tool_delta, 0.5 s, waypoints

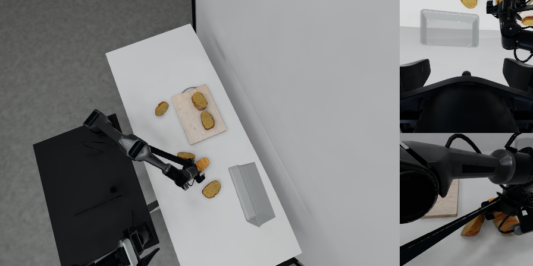R -195 839 -231, 75 51 42, -48 -1 88, 100. L -13 1161 47, 33 91 25, 62 -1 -79, 90. Camera 1183, 0 98 22, 100 0 0

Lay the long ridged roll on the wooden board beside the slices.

R500500500 L500500500500500500467
